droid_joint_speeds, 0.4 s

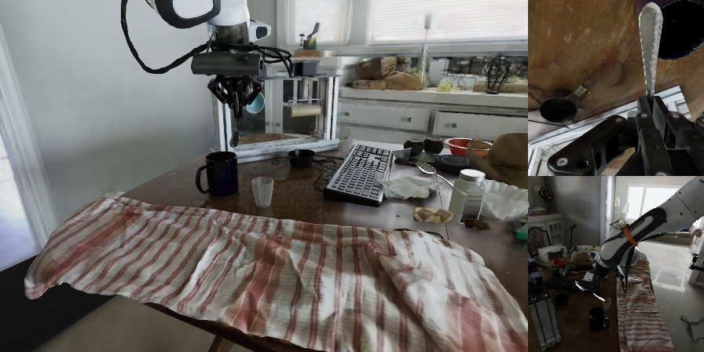R joints -12 25 21 -115 17 154 -57, 656 134 203, 22 29 -93, -75 66 3, 6. Camera 300 -536 343, 50 78 -38, 84 -54 -2

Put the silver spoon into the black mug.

[-0.67, 0.10, 0.67, -0.09, 0.78, -0.05, -1.25, 1.00]
